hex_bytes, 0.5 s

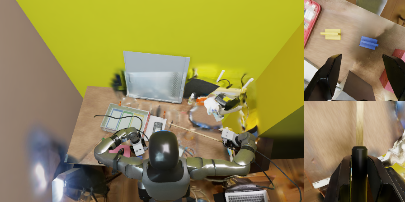R 406 1045 315, -31 94 14, 41 0 91, 18. L -97 1085 283, 17 92 -34, -94 5 -35, 57. Camera 1156, -2 87 50, 100 2 0

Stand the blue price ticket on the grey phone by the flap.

800800800800800800FFF80A83085477E7FD8C2500
